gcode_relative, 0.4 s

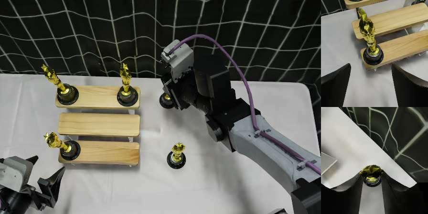R 362 -31 104, 64 56 -52, 65 -76 -1, 27. L 169 243 145, 87 -38 -32, -40 -92 -1, 63. Camera 51 5 815, 34 -1 -94, -4 -100 0

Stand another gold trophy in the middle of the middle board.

T1 G91 G1 X-16.6 Y2.4 Z34.7 A-0.1 B0.2 C0.2 S0.0
T2 G91 G1 X0.0 Y0.0 Z0.0 A0.0 B0.0 C0.0 S64.5
